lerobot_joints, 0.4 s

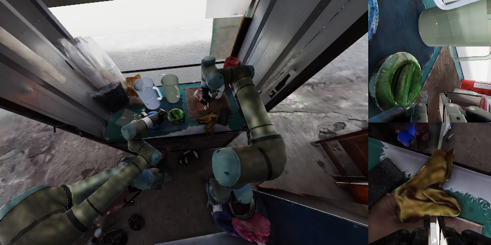R joints 102 -71 66 -72 -95 -16, 529 -80 1013, -22 -12 -97, -48 88 0, 11. L joints 61 -118 143 -173 -91 92, 440 213 1008, 73 -42 -54, 46 -28 84, 18. Camera 63 11 1654, 44 9 -89, 10 -99 -5
{"right_j1.pos": 101.7, "right_j2.pos": -70.9, "right_j3.pos": 66.0, "right_j4.pos": -72.0, "right_j5.pos": -94.6, "right_j6.pos": -15.7, "right_grip.pos": 12, "left_j1.pos": 61.5, "left_j2.pos": -118.3, "left_j3.pos": 143.4, "left_j4.pos": -172.7, "left_j5.pos": -91.3, "left_j6.pos": 92.2, "left_grip.pos": 20}

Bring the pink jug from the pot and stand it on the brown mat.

{"right_j1.pos": 104.5, "right_j2.pos": -50.3, "right_j3.pos": 37.3, "right_j4.pos": -64.1, "right_j5.pos": -96.4, "right_j6.pos": -21.5, "right_grip.pos": 0, "left_j1.pos": 46.8, "left_j2.pos": -97.5, "left_j3.pos": 141.0, "left_j4.pos": -198.7, "left_j5.pos": -67.6, "left_j6.pos": 82.0, "left_grip.pos": 20}
